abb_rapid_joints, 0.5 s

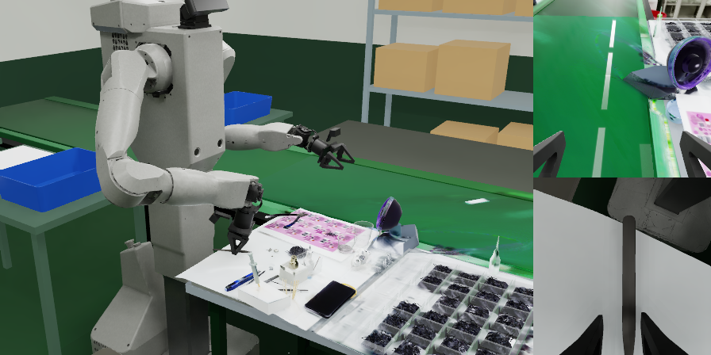R joints -50 -44 94 112 36 40 80, 317 -96 13, -22 -11 -97, -40 92 -1, 29. L joints -32 14 26 -123 19 27 15, 428 439 173, 94 0 -35, 0 -100 -2, 89. Camera 1367 -1445 880, -53 77 -34, 82 57 0
T_ROB_R: MoveAbsJ [-50.2,-44.1,94.0,111.6,35.6,39.6,79.9], vmax, fine, tool0;
T_ROB_R: g_MoveTo 28.8;
T_ROB_L: MoveAbsJ [-32.2,14.1,26.1,-123.0,18.7,26.6,15.3], vmax, fine, tool0;
T_ROB_L: g_MoveTo 89.4;

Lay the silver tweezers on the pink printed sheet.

T_ROB_R: MoveAbsJ [-50.1,-44.0,94.0,111.6,35.7,39.7,79.9], vmax, fine, tool0;
T_ROB_R: g_MoveTo 0.0;
